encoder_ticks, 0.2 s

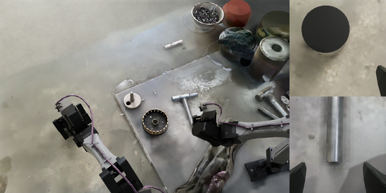R joints 65 91 55 -22 51 52, 249 -61 109, 84 -1 -54, -2 -100 -2, 57. L joints 24 83 57 -9 -3 -1, 372 507 148, 72 38 -58, 46 -89 -1, 86. Camera -193 311 1219, 50 -13 -86, -24 -97 0
2793,3082,2675,1800,2623,2634,57,2324,2992,2692,1942,2017,2036,86

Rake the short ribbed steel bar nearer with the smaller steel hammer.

2787,3111,2653,1850,2647,2622,57,2335,3025,2704,1936,2037,2047,87
